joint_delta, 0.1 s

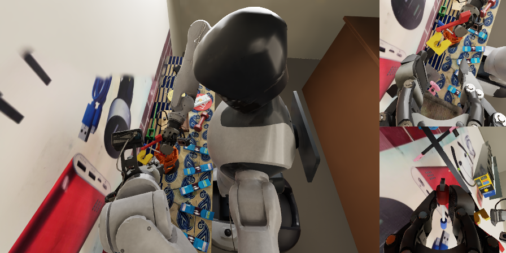R joints -134 49 115 -132 -148 15 24, 318 11 310, 25 92 -29, -73 38 57, 17. L joints 107 12 -154 -116 -43 -26 -70, 315 166 552, 25 -69 -68, -95 -32 -1, 43. Camera 168 380 1055, 5 -57 -82, -100 -9 0

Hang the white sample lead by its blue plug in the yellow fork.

R458534535491418461572483 L500500500500500500500501
